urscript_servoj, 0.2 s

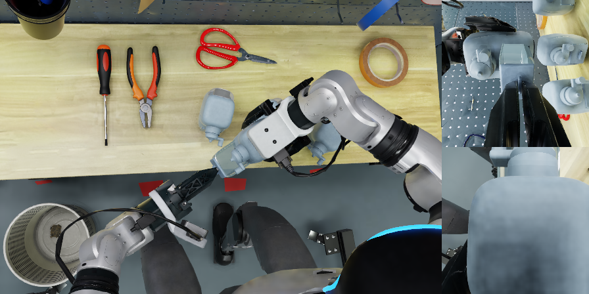R joints -69 -32 59 12 4 13 76, 230 8 153, -31 40 -86, 81 59 -2, 60. L joints 5 42 -14 4 86 -38 43, 178 83 146, 58 -82 -4, -3 2 -100, 3. Camera 148 202 876, 10 -18 -98, 0 -98 18
servoj([-1.2034, -0.5545, 1.0374, 0.2092, 0.0690, 0.2275, 1.3312]) # right
rq_move(68) # right
servoj([0.0957, 0.7294, -0.2528, 0.0672, 1.4990, -0.6596, 0.7567]) # left
rq_move(245) # left

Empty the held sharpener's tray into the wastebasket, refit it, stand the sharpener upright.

rq_move(194) # right
servoj([0.0425, 0.7213, -0.2768, 0.1150, 1.5169, -0.6794, 0.7875]) # left
rq_move(255) # left
